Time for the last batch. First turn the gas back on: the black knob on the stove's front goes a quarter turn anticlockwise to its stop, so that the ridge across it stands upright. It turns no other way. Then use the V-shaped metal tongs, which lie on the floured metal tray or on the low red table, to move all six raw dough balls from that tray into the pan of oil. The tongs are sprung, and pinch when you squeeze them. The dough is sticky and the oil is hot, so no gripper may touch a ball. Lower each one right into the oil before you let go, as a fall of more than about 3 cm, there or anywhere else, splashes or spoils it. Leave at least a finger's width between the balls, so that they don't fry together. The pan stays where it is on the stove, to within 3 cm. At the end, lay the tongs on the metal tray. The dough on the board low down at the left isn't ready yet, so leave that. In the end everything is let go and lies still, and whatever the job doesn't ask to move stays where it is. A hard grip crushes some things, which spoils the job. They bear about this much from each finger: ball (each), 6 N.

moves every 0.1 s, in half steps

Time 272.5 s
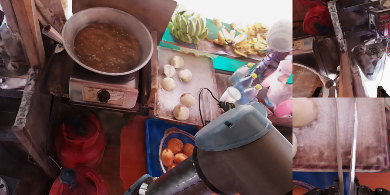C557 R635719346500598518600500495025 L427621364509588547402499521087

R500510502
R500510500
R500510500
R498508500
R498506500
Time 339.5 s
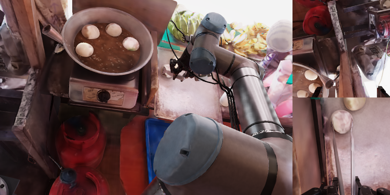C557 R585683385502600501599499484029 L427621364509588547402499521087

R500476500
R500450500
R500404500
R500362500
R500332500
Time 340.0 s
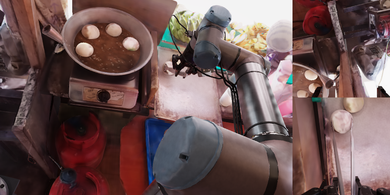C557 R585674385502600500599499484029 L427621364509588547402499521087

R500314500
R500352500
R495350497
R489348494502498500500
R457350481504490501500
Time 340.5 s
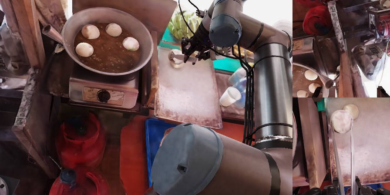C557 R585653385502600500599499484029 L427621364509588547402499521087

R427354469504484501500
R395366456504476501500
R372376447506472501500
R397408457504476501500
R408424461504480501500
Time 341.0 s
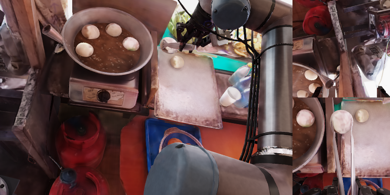C557 R571632379501600502600499495029 L427621364509588547402499521087

R419436465504482501500
R442452474504486501500
R461466482502490500500
R478478489
R489486494
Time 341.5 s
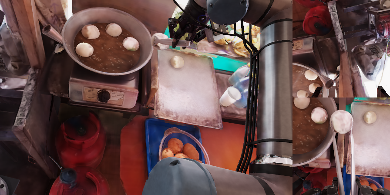C557 R563627376501600503600499502029 L427621364509588547402499521087

R495490497
R496492497
R498494498
R500496498
R500498500
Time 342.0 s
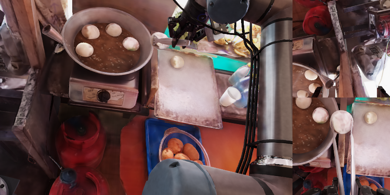C557 R562625376501600503600499503029 L427621364509588547402499521087

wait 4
R475512493502496500500
R410536471504482501500
R329572437506464501500
R266602395508448502500
R299588406506454501500
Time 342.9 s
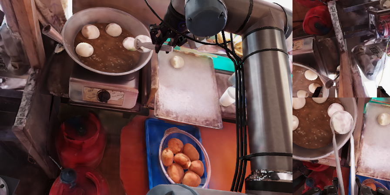C557 R549630371500600505599499512029 L427621364509588547402499521087

R300594388508452502500
R341580398506460501500
R385560422504472501500
R427540446502482500500
R461522470502490500500
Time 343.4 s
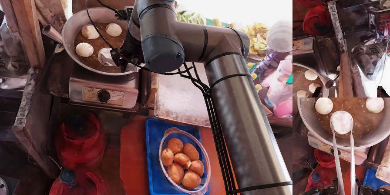C557 R524642357498600508595499532029 L427621364509588547402499521087

R480512486
R489506492
R495504497
R496502497
hold
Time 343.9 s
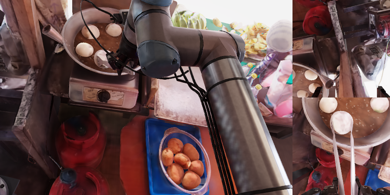C557 R521644355498600509594499534029 L427621364509588547402499521087

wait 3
R502504502
R501508504
R500516508
R500524510498502500500
R500530510
R500534508
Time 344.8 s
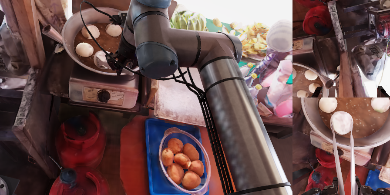C557 R521646356498600509594499534029 L427621364509588547402499521087

R501536504
R502538502
R502540502
R502540502
R502536502
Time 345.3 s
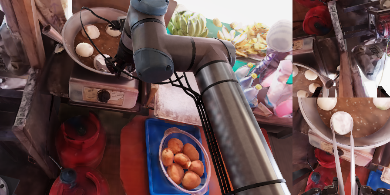C557 R521651356498600508594499534029 L427621364509588547402499521087

R502530500
R502522500
R502514500
R502508500498500500504
R502504502
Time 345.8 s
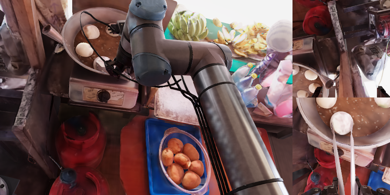C557 R521654356498600508594499534029 L427621364509588547402499521087

R502504502
hold
hold
hold
R500476500
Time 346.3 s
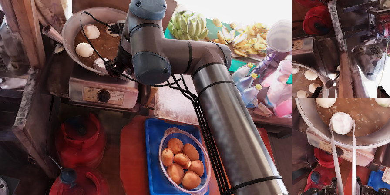C557 R521655357498600507594500534033 L427621364509588547402499521087

R500452500
R507414504
R515384507502502500500
R544374525500508500500
R571374541500514500500
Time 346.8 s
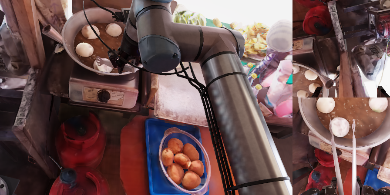C557 R523642358498600507595500533033 L427621364509588547402499521087

R597382556498518500500
R615392568498522500500
R624396572498524500500
R630400575498524500500
R631402578498524502500
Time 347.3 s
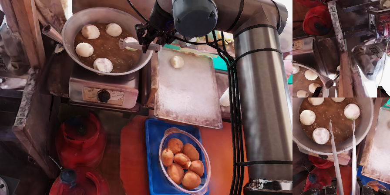C557 R538627367499600506597500523033 L427621364509588547402499521087

R633402578496524501500
R617414569498522502500
R600426559498518500500
R569448541498514500500
R544468525500508500500
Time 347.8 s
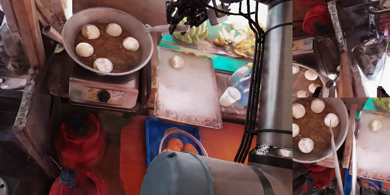C557 R557614378499600505599500512033 L427621364509588547402499521087

R524482513
R511492506
R504496503
hold
hold
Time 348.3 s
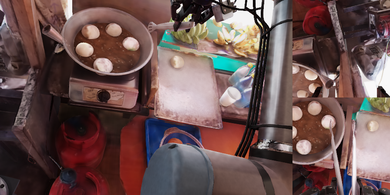C557 R559612379499600505599500510033 L427621364509588547402499521087

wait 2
R517524518498504500500
R559586561498512500500
R622672611496524499500
R614662601496522499500
R662728619496530499500
R628680585496522499500
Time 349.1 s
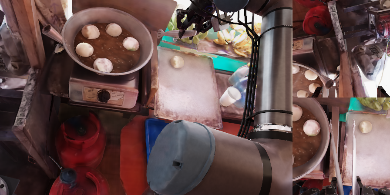C557 R573632393500600503600500500033 L427621364509588547402499521087

R661728584496528499500
R623676558496520499500
R637700550496524499500
R620674534496520499500
R589632522498516500500
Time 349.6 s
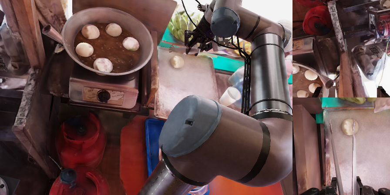C557 R592659402500600502599500489033 L427621364509588547402499521087

R559588512498510500500
R532550504500506500500
R516526501
R508514500
R504508499
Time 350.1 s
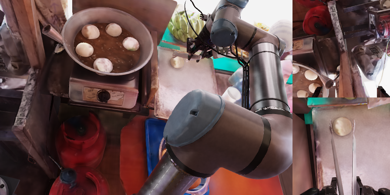C557 R599669403501600502599500485033 L427621364509588547402499521087

R502504498
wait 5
R498502500
R498506500
R498516500
R498524500
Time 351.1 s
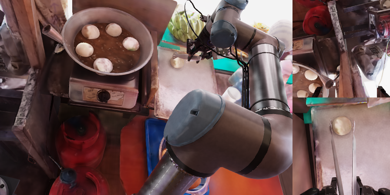C557 R599671403501600501599500485033 L427621364509588547402499521087

R500530500
R500534500
R500536500
R500538502
R500538502
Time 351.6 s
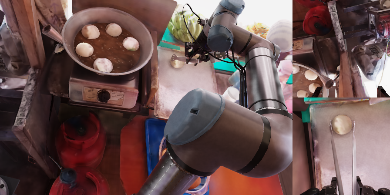C557 R599675403501600501599500485033 L427621364509588547402499521087

R500538502
R500538500
R500538500
R500534500
R500530500
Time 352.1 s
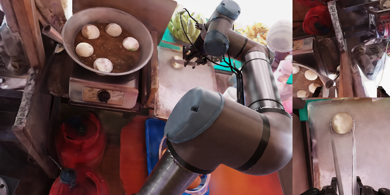C557 R599681403501600501599500485033 L427621364509588547402499521087

R500522500
R500514500
R500508500502500500493
R500504500502500500493
R500502500502500500493
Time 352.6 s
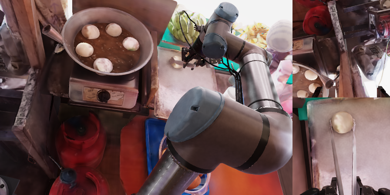C557 R599683403500600502599500485033 L427621364509588547402499521087

R500500500
hold
R500496500
R500474500
R500454500
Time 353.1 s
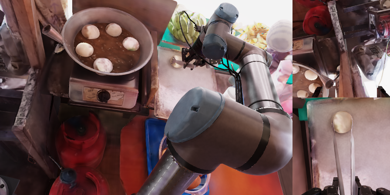C557 R599683403500600502599500485028 L427621364509588547402499521087

R500414500
R500378502
R500352502
R500336500
R489334494500498500500
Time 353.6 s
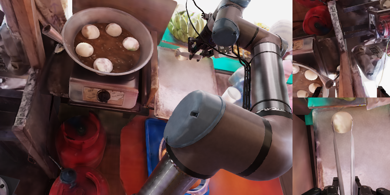C557 R599665403500600502599500485028 L427621364509588547402499521087

R477338485500494500500
R448354467502486500500
R420370451502478500500
R399384437504474501500
R384394427504470501500
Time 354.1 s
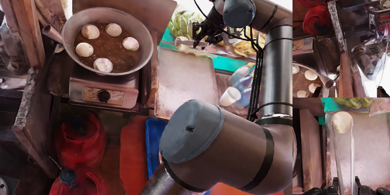C557 R591644398500600504600500492028 L427621364509588547402499521087

R377400424504468501500
R374404419504466501500
R372406419504466501500
R372406419504466501500
R388418428504470501500
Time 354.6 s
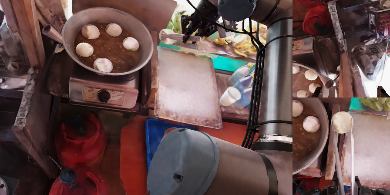C557 R574630388499600506600501508028 L427621364509588547402499521087

R403430437502474498500
R431452455502482498500
R457468473500488498500
R477482485500494500500
R487490491
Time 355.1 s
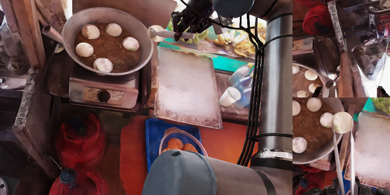C557 R563622380498600507598500518028 L427621364509588547402499521087

R495494497
R496496497
hold
hold
hold
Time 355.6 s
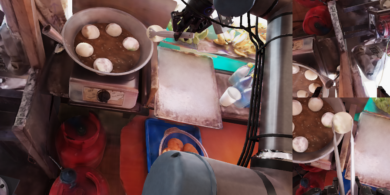C557 R562621380498600507598501519028 L427621364509588547402499521087

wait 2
R491514496500498500500
R466544479502490500500
R432588454502482500500
R406626428504474501500
R396644411504470501500
R409630416504474501500
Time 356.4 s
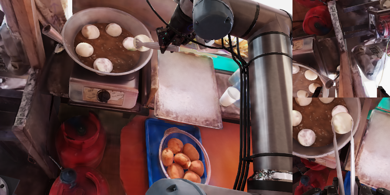C557 R552634373497600508596501528028 L427621364509588547402499521087

R435596438502480500500
R459560459502488500500
R478534477502494500500
R490518490
R495510495
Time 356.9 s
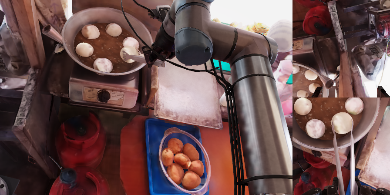C557 R546643366496600509594500534028 L427621364509588547402499521087

R498506498
hold
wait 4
R502502502
R501506504498500498500
R501514506
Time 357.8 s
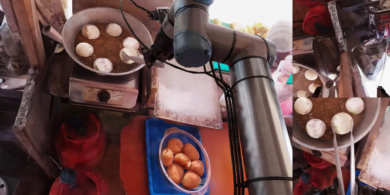C557 R546644366496600509594500534028 L427621364509588547402499521087

R502524509
R500530508
R501534504496500499500
R502538502
R502538502
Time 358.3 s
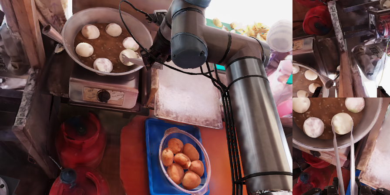C557 R546648367497600508594500535028 L427621364509588547402499521087

R502538502
R500538500
R500534500
R500530500
R500522500
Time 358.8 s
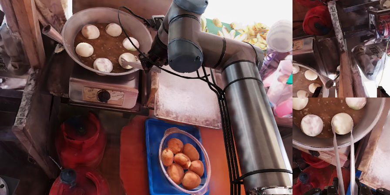C557 R546653367497600507594500535028 L427621364509588547402499521087

R500514500
R500508500500500498504
R500506500
hold
hold
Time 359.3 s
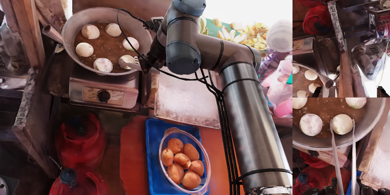C557 R546655367498600507594500535033 L427621364509588547402499521087

hold
hold
R500476500
R500454500
R510414502502502502500
R518382504505502503500
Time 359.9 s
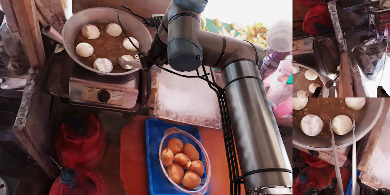C557 R546650367498600507594499534033 L427621364509588547402499521087

R551372510517506506500
R582372517527512506500
R612380523537516508500
R631386527543518509500
R643390529547520510500
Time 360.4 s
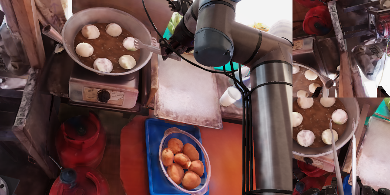C557 R558632370495598521596498528033 L427621364509588547402499521087

R649394528547520510500
R614418521537516508500
R616420522537516508500
R618418522539516508500
R612422521537514508500
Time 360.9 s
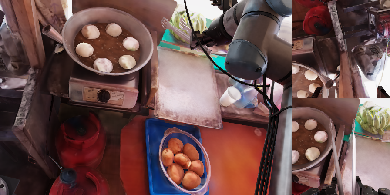C557 R577620374494591542598498519033 L427621364509588547402499521087

R604428519533514507500
R575446513525510505500
R549464508516506503500
R528478504510504502500
R514488503
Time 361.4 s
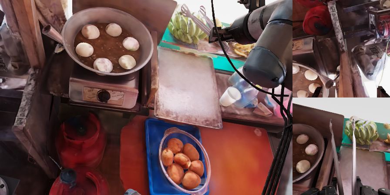C557 R588613376494585552599499514033 L427621364509588547402499521087

R506492501
R504494501
R502496500
hold
hold
